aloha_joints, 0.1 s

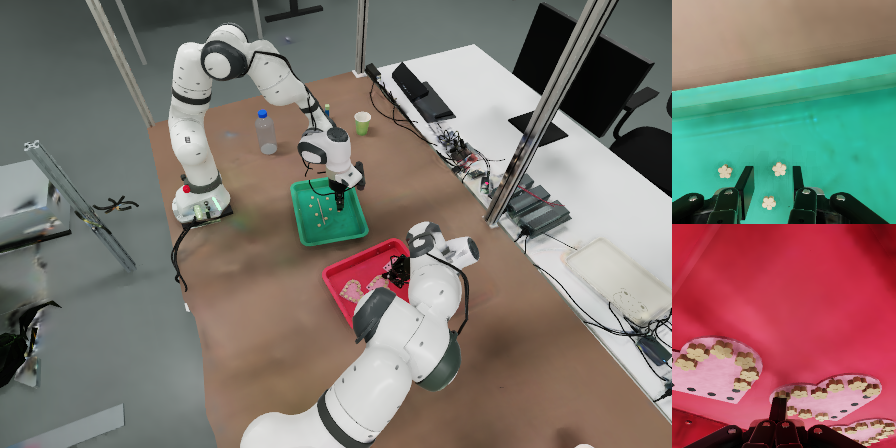R joints 18 54 18 -84 27 119 53, 475 -63 23, -50 41 -76, -63 -78 -1, 0. L joints -5 20 -23 -136 21 155 -24, 453 288 40, 3 0 -100, -34 -94 -1, 33. Camera 48 -609 1196, 24 56 -79, 92 -40 0
[-0.083, 0.354, -0.396, -2.365, 0.367, 2.698, -0.421, 0.38, 0.310, 0.941, 0.307, -1.471, 0.468, 2.082, 0.925, 0.00]

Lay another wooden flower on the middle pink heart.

[-0.087, 0.389, -0.398, -2.323, 0.364, 2.687, -0.409, 0.38, 0.313, 0.942, 0.302, -1.477, 0.462, 2.082, 0.927, 0.01]
